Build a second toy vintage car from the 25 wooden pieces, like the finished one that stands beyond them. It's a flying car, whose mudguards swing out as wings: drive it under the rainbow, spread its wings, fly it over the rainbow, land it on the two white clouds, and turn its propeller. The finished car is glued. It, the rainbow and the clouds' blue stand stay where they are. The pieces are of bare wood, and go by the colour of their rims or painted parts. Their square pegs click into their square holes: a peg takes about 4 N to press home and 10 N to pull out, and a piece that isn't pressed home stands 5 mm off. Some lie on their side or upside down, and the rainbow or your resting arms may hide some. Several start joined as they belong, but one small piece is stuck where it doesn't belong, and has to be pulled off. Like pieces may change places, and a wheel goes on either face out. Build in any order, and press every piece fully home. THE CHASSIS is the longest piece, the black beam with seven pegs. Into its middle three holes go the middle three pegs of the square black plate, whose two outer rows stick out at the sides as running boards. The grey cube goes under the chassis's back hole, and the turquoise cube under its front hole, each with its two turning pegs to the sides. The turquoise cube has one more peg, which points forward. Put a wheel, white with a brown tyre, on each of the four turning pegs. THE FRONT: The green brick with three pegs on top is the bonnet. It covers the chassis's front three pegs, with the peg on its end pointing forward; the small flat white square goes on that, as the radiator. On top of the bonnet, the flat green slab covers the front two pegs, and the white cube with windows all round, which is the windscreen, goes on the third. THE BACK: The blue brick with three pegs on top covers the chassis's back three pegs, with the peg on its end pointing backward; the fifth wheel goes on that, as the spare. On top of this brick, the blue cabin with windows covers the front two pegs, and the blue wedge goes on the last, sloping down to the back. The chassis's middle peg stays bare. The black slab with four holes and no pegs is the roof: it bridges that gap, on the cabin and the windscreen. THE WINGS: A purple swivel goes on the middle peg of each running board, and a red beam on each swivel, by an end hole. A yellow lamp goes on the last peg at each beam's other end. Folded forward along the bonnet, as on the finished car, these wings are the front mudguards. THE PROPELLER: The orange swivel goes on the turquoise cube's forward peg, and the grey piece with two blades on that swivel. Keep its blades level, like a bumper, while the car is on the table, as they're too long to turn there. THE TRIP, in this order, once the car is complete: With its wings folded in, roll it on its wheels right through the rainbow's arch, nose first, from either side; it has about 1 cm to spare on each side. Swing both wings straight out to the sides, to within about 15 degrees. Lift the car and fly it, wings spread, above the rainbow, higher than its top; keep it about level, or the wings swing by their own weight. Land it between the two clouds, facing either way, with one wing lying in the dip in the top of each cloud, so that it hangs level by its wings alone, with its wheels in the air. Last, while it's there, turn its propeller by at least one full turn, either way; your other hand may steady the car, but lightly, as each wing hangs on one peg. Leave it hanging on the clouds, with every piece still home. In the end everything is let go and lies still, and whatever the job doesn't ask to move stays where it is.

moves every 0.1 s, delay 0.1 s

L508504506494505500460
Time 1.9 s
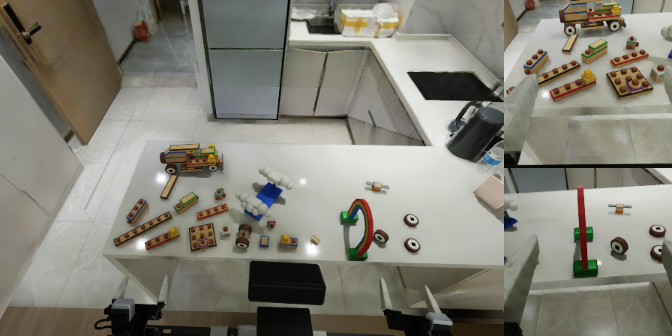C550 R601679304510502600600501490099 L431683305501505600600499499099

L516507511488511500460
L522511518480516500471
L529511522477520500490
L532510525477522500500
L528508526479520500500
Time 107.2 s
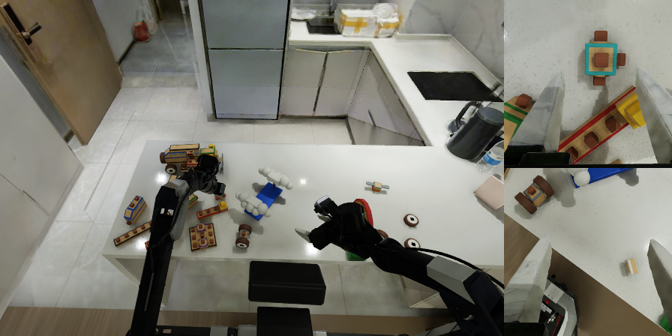C550 R544682348456564563582500557077 L464721406514587546597498474055

L501502503
L501502501
L500502500
L500503499
L500503499
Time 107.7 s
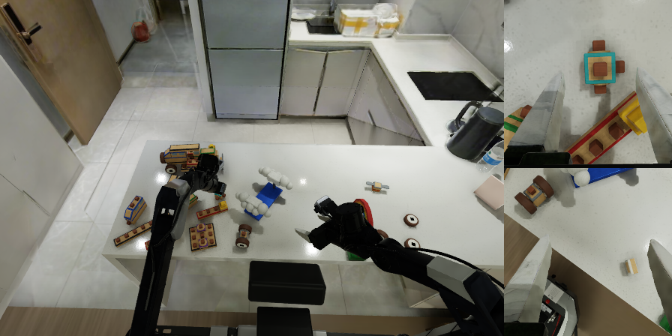C550 R544682348456564563582500557077 L465720407516586548595501468055

L500503499
L500503499
L500503499
L500503500
L500502500
L500502500
L500503499
L500503499
L500503499
L500503500
L500503499
L500502500
L500502500
L500503499
L500503499
L500502499
L500502500
L500502500
L500502500
L502514503
L503526507
L503532507
L502529506
L502515504
L501505503
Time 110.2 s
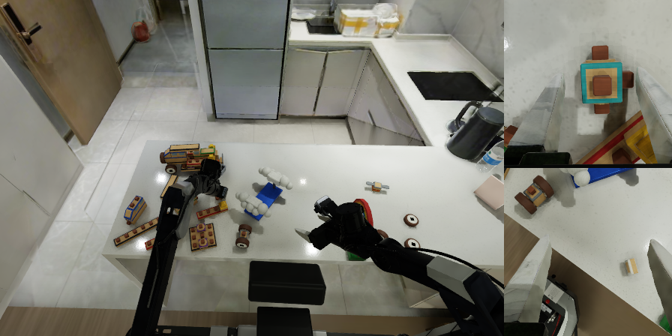C550 R544682348456564563582500557077 L466731409515587546595500468055

L501499502
hold
hold
hold
L500501500500500500460
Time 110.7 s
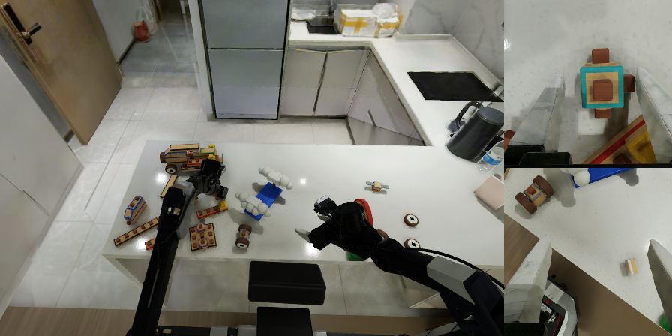C550 R544682348456564563582500557077 L466731410515587547595500468055

L501501500500500500460
L501501500500500500460
L500501500500500500470
L500500500500500500470
L500500500500500500470
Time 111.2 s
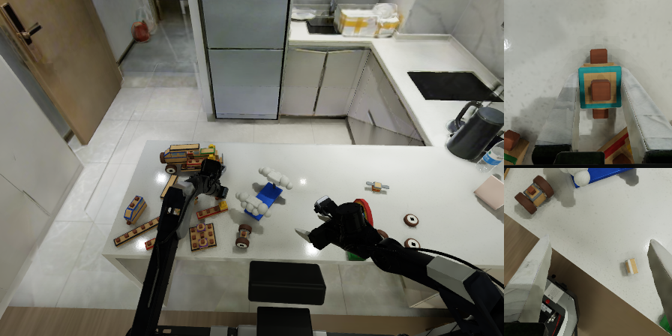C550 R544682348456564563582500557077 L466731410515587547595500468031

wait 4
L500491500
L500481500
L501473501
L501469502
L501480502
L501492501
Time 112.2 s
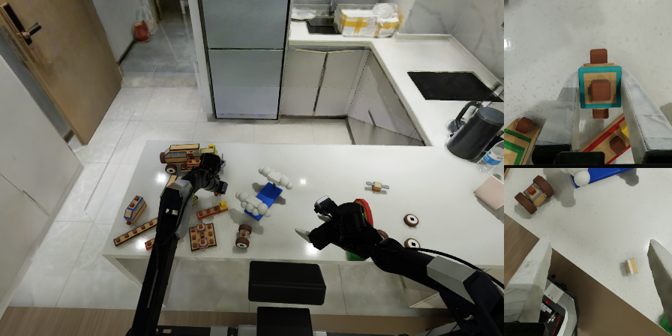C550 R544682348456564563582500557077 L466724410515587547595500468031

hold
L500501498
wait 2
R514497494498503500500
R527493488496506500500
R549490483494512501500
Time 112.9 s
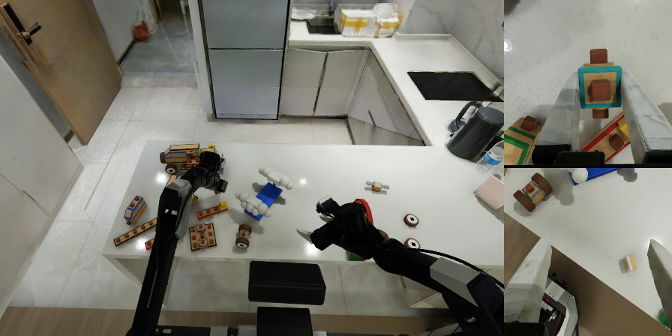C550 R547681347457565563583501555077 L466721411516587548595500468031

R563491481491516502500
R574496483489520502500
R577500487489523503500
R578506493488526504500
R578512497487527504500
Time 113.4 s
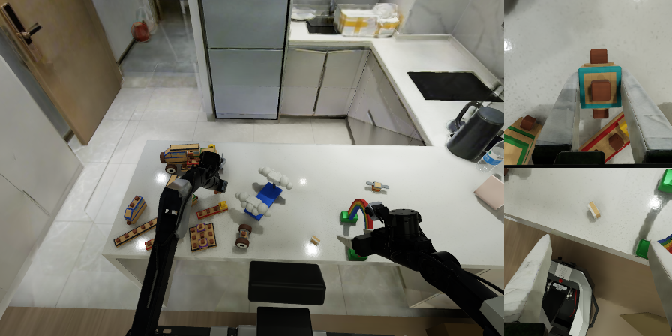C550 R579680338473574561596513526077 L466721410516587547595500468031

R576523504486530505500
R573532510485532506500
R561542517485530507500
R552546523487529508500
R540553529488528508500
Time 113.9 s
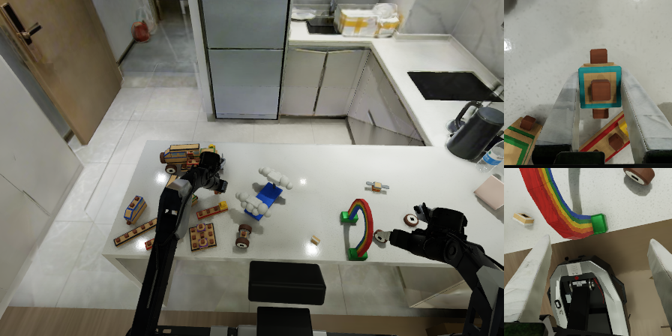C550 R613693342493585552593525472077 L466721410516587547595500468031

R532557533489527508500
R518554533491521507500
R510548530492517505500
R501535525495510503500
R497525521498506502500
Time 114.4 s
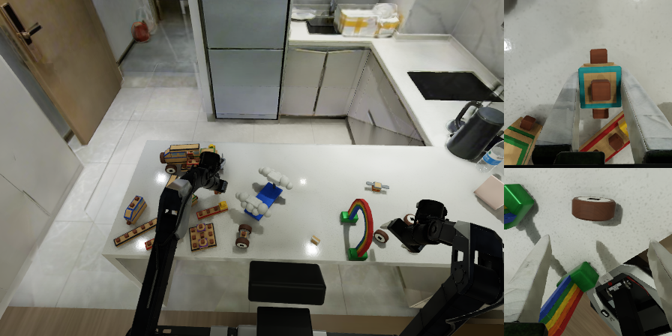C550 R625718356501592539569528433077 L466721410516587547595500468031

R497513512499503501500
R498504506
R499501502
hold
hold
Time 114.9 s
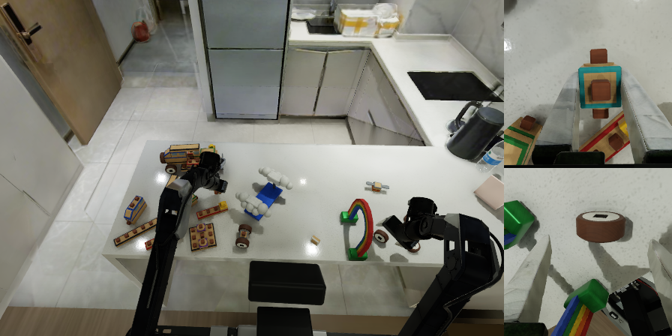C550 R625723360501593538566528430077 L466721410516587547595500468031

hold
R498512502
R498523504500501500500
R497529502
R497527501
R499514502
R499506500
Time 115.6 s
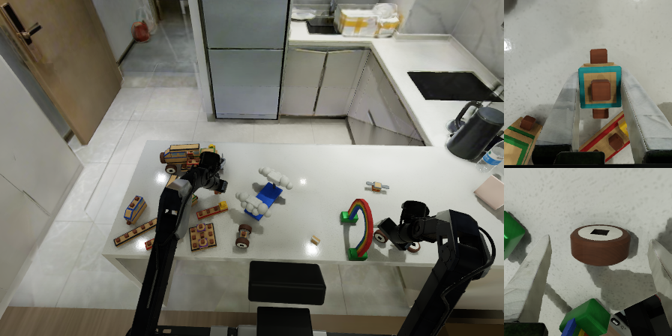C550 R625731362501592538565528429077 L466721410516587547595500468031

hold
hold
R499500499500500500460
R499500500500500500460
R500500500500500500460
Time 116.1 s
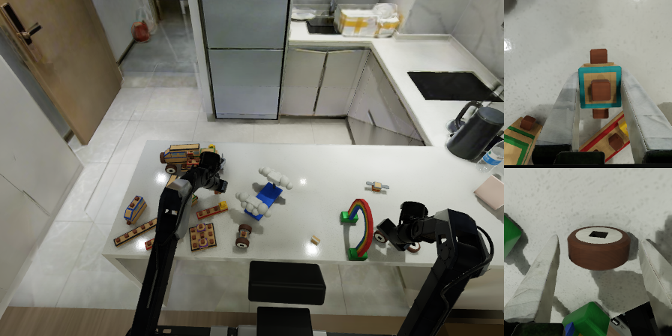C550 R625732362501593538565528429057 L466721410516587547595500468031

R500500500500500500460
R500500500500500500460
R500500500500500500460
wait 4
R500490500
R500480500
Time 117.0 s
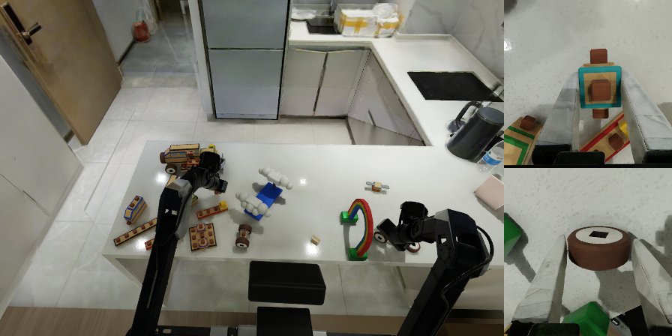C550 R624732362501593537565528429051 L466721410516587547595500468031

R500472502
R501470503
R501482502
R501492502
hold
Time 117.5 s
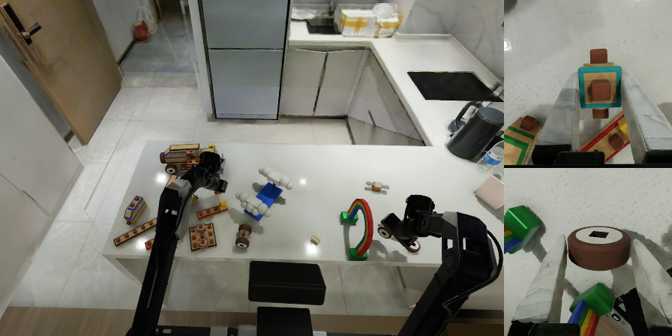C550 R624722362501592538565528429051 L466721410516587547595500468031

hold
hold
hold
R500498488502493497490 L501490491497505497490
R501496476505485495490 L501480482494510493490
R496493462508478493490 L508466468492514490490
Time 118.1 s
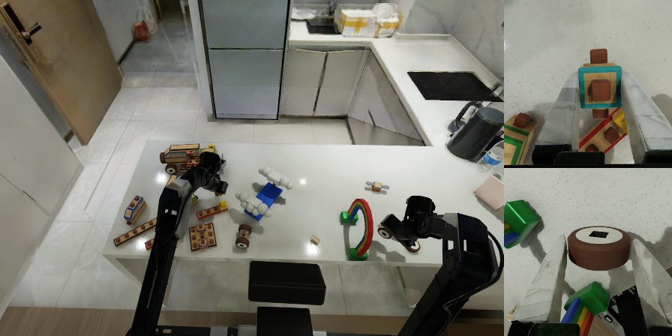C550 R624722360501592540572527436051 L468721407521588542593496462031

R494490457510472491490 L513458460490516488490
R486490457511469491490 L524461452489516488490
R483490461512469490490 L531468450489515489490
R478491465511469490490 L540475446488516489490
R476491469511469491490 L545479446488515490490
